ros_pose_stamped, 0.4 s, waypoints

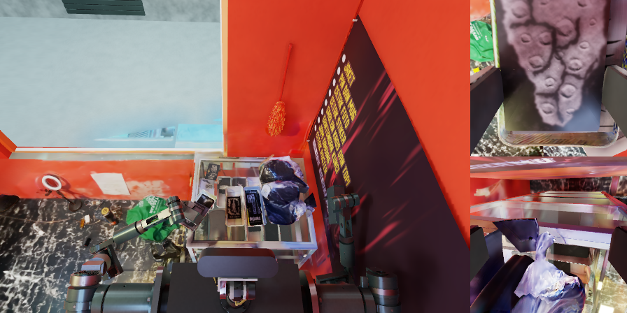R 426 -425 125, 31 0 -95, -95 1 -31, 80. L 407 197 56, 18 -10 -98, -50 -86 0, 64. Camera -100 19 1291, 57 -2 -82, 0 -100 3
right_pose: {position: {x: 0.4261, y: -0.4251, z: 0.1250}, orientation: {x: -0.694, y: 0.703, z: -0.109, w: 0.111}}
right_gripper: {position: 0.0800}
left_pose: {position: {x: 0.4069, y: 0.1972, z: 0.0558}, orientation: {x: 0.960, y: -0.260, z: 0.102, w: 0.026}}
left_gripper: {position: 0.0642}

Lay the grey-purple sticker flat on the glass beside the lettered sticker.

right_pose: {position: {x: 0.4251, y: -0.4251, z: 0.1230}, orientation: {x: -0.694, y: 0.703, z: -0.109, w: 0.111}}
left_pose: {position: {x: 0.5027, y: 0.1284, z: 0.1434}, orientation: {x: 0.969, y: -0.198, z: 0.144, w: 0.026}}
left_gripper: {position: 0.0595}
